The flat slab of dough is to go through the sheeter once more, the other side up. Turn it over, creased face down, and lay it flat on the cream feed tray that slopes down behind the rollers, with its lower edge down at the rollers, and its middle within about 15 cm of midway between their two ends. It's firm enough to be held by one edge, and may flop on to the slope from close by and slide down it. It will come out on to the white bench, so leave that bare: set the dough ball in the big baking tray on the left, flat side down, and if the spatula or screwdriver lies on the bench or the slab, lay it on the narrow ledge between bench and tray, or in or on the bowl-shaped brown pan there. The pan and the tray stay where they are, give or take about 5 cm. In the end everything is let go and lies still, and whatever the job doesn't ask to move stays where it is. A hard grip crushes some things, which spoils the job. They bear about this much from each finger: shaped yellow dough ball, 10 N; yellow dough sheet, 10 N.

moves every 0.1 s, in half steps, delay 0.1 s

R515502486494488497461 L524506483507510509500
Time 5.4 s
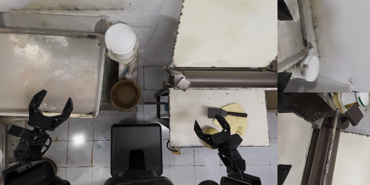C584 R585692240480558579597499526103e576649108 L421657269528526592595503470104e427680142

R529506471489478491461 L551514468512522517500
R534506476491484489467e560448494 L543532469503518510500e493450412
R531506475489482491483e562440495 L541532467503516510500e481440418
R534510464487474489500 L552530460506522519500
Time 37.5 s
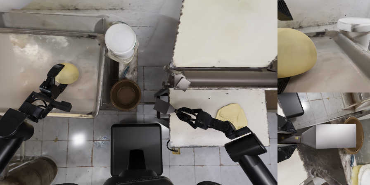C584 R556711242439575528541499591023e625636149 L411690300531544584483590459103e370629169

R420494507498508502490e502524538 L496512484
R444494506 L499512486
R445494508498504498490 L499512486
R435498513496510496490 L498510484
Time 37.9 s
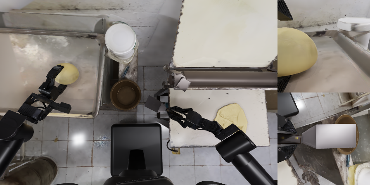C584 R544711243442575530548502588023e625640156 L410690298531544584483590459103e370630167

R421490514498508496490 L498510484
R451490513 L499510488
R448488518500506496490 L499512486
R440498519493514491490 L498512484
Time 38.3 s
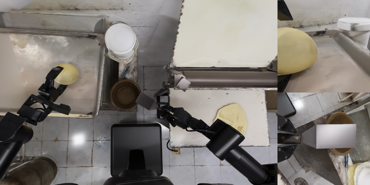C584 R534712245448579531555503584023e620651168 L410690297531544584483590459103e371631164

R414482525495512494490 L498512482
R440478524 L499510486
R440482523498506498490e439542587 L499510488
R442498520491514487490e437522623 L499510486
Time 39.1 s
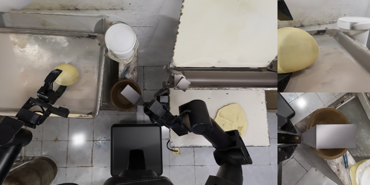C584 R511710251461587531568505573023e599668199 L408690294531545584483590459103e372633160

R429502528486520477490e435464622 L498510484
R458504517493508487490 L501510488
R458502517495508490490 L500510486
R446506520491516487490e441472567 L498510484
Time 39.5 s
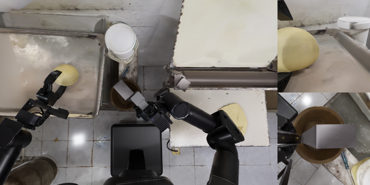C584 R500710255474593528577502564023e588663217 L408690292531545584483590459103e372634158

R435504515489514487490e437464571 L496510482
R462526524495508488490 L490510463
R473550525497506492490 L484510443
R489552511495504494490 L480496442
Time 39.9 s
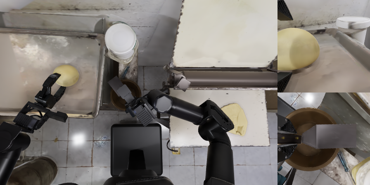C584 R490715260483595525581500558023e579659226 L406689286531544584483590459103e374635152

R496542498e503484512 L480482448
R504524498e516472516 L486458463
R511506505 L491454475
R504500504 L496456482
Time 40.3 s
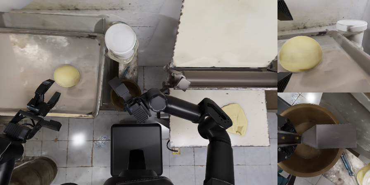C584 R489720259483596523582500558023e578657228 L403680280531545584483590459103e378636143

L499480486
R502502500500500500515e509478513 L499486488
R502502500500500500515e512472517 L500486486
R506500503502500498512 L499484488
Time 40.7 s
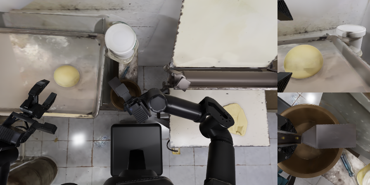C584 R489720260483596523581500558031e579655229 L403674278531544584483590459103e379635141

R502502500500500500505 L499490490
L501494492
Re507476513 L503498492
Re508472515 L501500492
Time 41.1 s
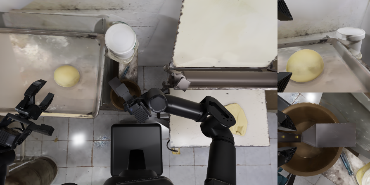C584 R489720259483596523582501558036e579654230 L402670277531544584483590459103e379635139

R504500504 L501502492
L501502492
L501502492
L501504492
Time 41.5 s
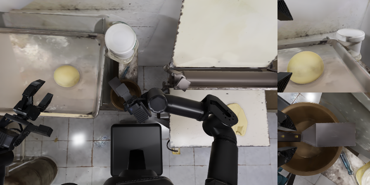C584 R490720259483596523581500558036e580651232 L402668277531544584483590459103e379635139

Re503482510 L503508492
Re503484510 L503510494
L501512494
L501512494
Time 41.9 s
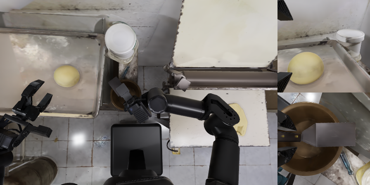C584 R490720260483596524581500558036e581649232 L402667277531544584483590459103e380635139

L501512494
L501512494
L502510496
L502506498
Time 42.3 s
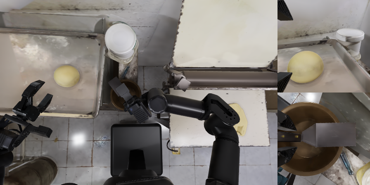C584 R490720260483596523581500558036e581649232 L402668276531545584483589458103e380635138

hold
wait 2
R503466494
R507430489
R529436493504500500540
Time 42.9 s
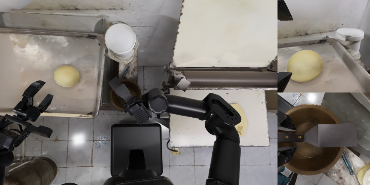C584 R491714257484596522581501558036e583647232 L402669276531545584484589458103e380635138

R553460490504500500540
R543484489502500500540e546466495
R545496489502500500539e547466491
R563504487502498498528
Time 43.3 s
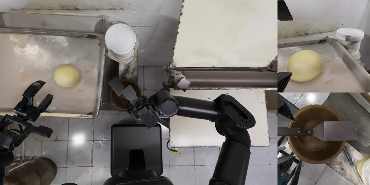C584 R500709255483596524581500558086e592642231 L402669276531545584484589458103e380635138

R573510484502498498516
R549508487502498500506
R549506487
R561506483
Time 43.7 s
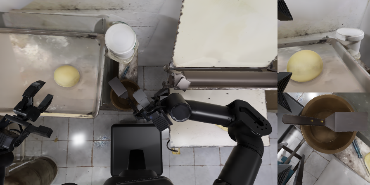C584 R511710252483595524580499559103e602639225 L402669276531545584484589458103e380635138

R573508482500500498500
R547506487
R547506489
R561506483502498500500
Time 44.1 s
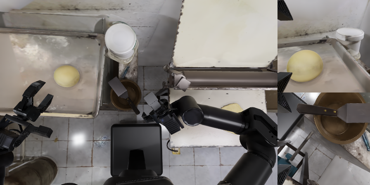C584 R523712249483596524580499560103e612636217 L402669276531545584484589458103e380635138

R575508482
R549506487
R549506489502498498500
R561508483
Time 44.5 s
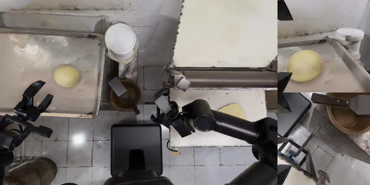C584 R534713246483595525579498561103e620632207 L402669276531545584484589458103e380635138

R572508480
R549506487
R551506488500498498500
R563506483
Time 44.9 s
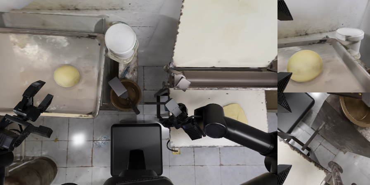C584 R546715243483595525578498562103e626627197 L402669276531545584484589458103e380635138

R575508482502498496500
R551506487
R549506487500496498500
R563506487500492498500
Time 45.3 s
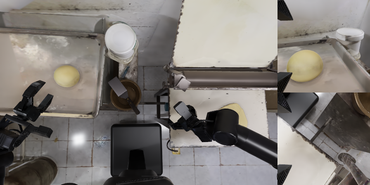C584 R557716240483595525577496564103e630620186 L402669276531545584484589458103e380635138

R577506484499494494500
R551504487
R551506487498492496500
R563508487498486496500
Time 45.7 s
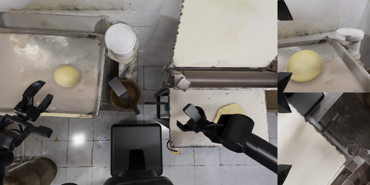C584 R569717238484596524573495569103e632614177 L402669276531545584484589458103e380635138

R577508486497488494500
R545506487498494496500
R545504489495490494500e498472484
R559506492495482494500e498464480
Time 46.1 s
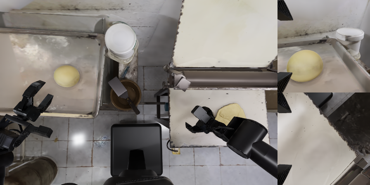C584 R580717236485596521566494575103e632609170 L402669276531545584484589458103e380635138

R579508488495482492500
R549508489497490494500
R550506493497488494500
R561506491495480494500
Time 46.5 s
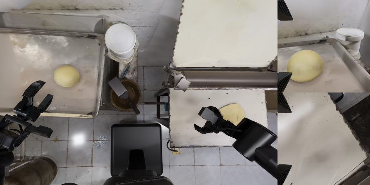C584 R591718235485597518555493583103e631603167 L402669276531545584484589458103e380635138

R581508489495480490500
R549506491497488494500
R549506491495488494500
R564506493495480492500
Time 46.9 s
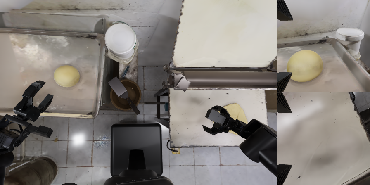C584 R602719234487598513543493590103e631599164 L402669276531545584484589458103e380635138

R582506493495480490500
R550504495497488494500
R552506494497488494500e497486506
R564506493495480492500e497486510
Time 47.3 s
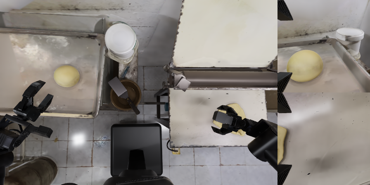C584 R613720233490599510531493595103e630597164 L402669276531545584484589458103e380635138

R584506491495478490500
R550504495497488494500
R552504494497488494500
R564504493497478492500
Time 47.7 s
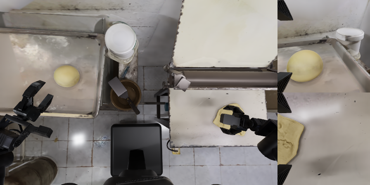C584 R625720231493600507517495598103e630596166 L402669276531545584484589458103e380635138

R580506493497478490500
R548506495497488494500
R548506497495488494500
R560506496495480494500
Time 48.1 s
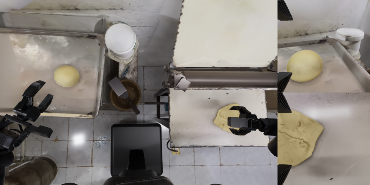C584 R637721230498600503503497600103e630597167 L402669276531545584484589458103e380635138

R576506498497480492500
R548504499497488494500
R544510501500492496500
R559516502500488496500
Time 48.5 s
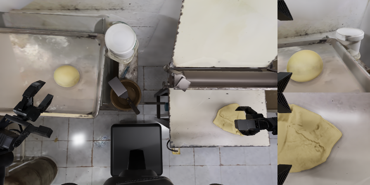C584 R648722230501600502492498600103e631601169 L402669276531545584484589458103e380635138

R562514499498490496500
R555518502
R551520505
R545520505500498498500
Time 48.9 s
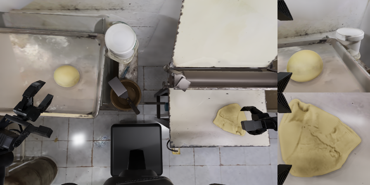C584 R660726229502600500487500599103e632607172 L402669276531545584484589458103e380635138

R527512505
R519510504
R523510504
R523512504
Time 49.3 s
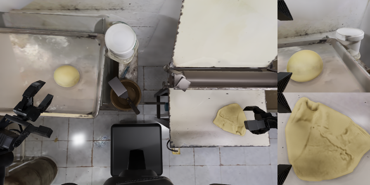C584 R665728229503600500486500599103e632611174 L402669276531545584484589458103e380635138

R519510504
R515508504
R513506505
R511504505
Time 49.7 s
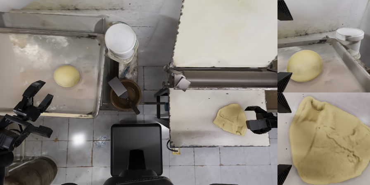C584 R668729229503600500486500599103e632615176 L402669276531545584484589458103e380635138

R511504505
R511506505
R509506505
R504502504
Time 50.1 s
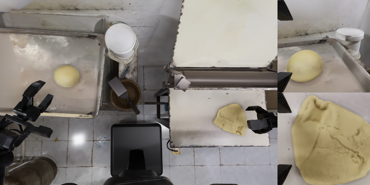C584 R670730230503600500486500599103e632617177 L402669276531545584484589458103e380635138

R502500504
hold
hold
hold
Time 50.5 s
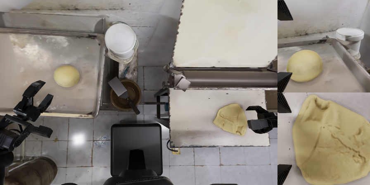C584 R671730230503600500486500599103e632618178 L402669276531545584484589458103e380635138

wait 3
R508510501
R514520500
R512524501
R510522503
R506520501
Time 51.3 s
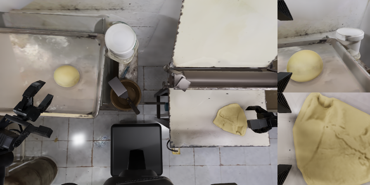C584 R673735230503600500486500599103e631622180 L402669276531545584484589458103e380635138

R502518504
R502516500
R500516502
R496510500
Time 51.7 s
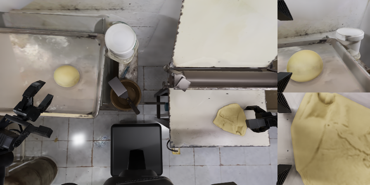C584 R674738230503600500486500599103e630625182 L402669276531545584484589458103e380635138

R490502499
R488500497
R491500495
R490500497
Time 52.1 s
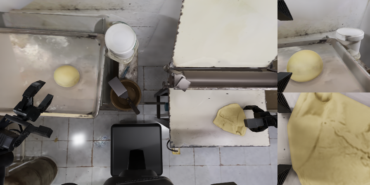C584 R671738231503600501486500599103e631625181 L402669276531545584484589458103e380635138

R490500497500498500500
R488500499500494500500
R486500500500494500500
R486500500500494500500
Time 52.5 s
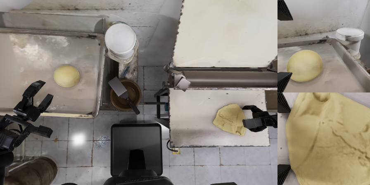C584 R670738231504600501484499599103e631623180 L402669276531545584484589458103e380635138

R486502500
R486502500498496502500
R484502500498494502500
R484502502500494500500
